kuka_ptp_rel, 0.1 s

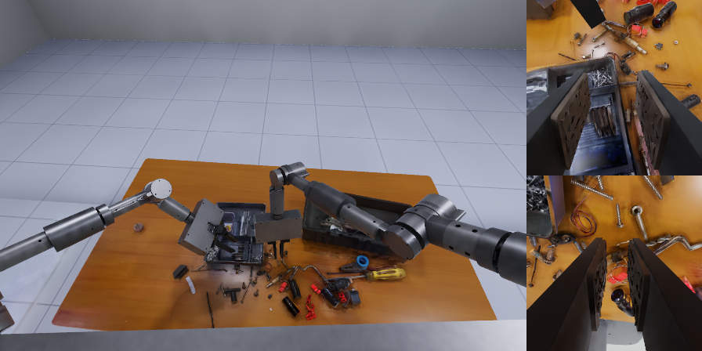R joints 156 -115 -87 -13 17 86 22, 458 -57 77, -34 -3 -94, 11 -99 -1, 13. L joints 58 93 -55 -65 -80 60 79, 464 96 137, -18 -69 -70, -97 25 0, 29. Torso joints 17. Base. Camera 88 -4 896, 66 -1 -75, -2 -100 -1

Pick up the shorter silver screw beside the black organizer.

R: PTP_REL {A1 -3.55, A2 -0.41, A3 -1.56, A4 -5.38, A5 -1.12, A6 0.06, A7 0.86}
R: GRIP(13.3)
L: GRIP(28.2)
